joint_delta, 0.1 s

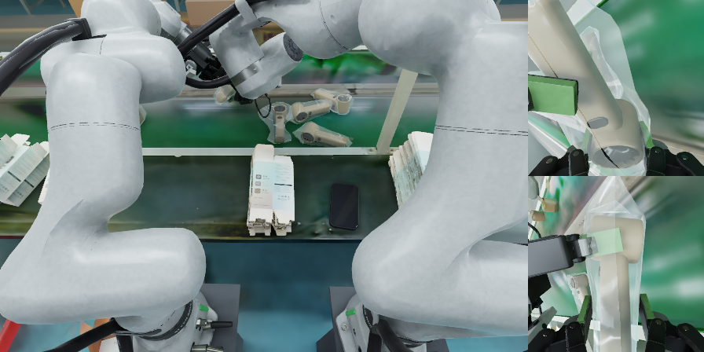R joints -4 40 44 -107 59 183 -9, 651 170 153, 43 61 -67, -28 -61 -74, 51. L joints 8 56 0 -60 -41 96 -139, 725 166 130, -14 -68 -72, 27 68 -69, 47. Camera -110 5 717, 59 4 -80, 3 -100 -3

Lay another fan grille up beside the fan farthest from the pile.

R436448545443520489488499 L502504501505502497502459
